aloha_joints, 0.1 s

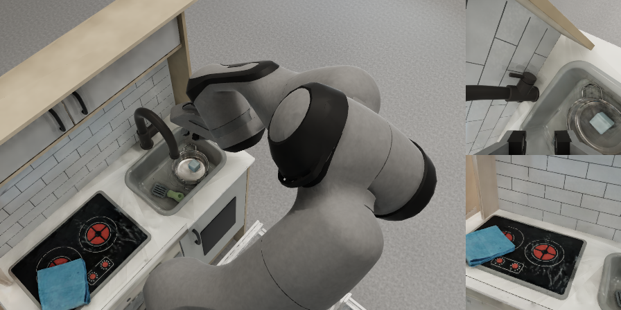R joints -110 42 57 -134 32 156 3, 388 -348 163, 63 36 -69, -49 -50 -71, 22. Camera -82 38 1052, 34 -39 -86, -76 -65 0
[-1.916, 0.738, 0.992, -2.343, 0.557, 2.731, 0.056, 0.29]

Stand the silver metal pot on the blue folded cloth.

[-1.924, 0.659, 0.962, -2.423, 0.440, 2.748, -0.086, 0.29]
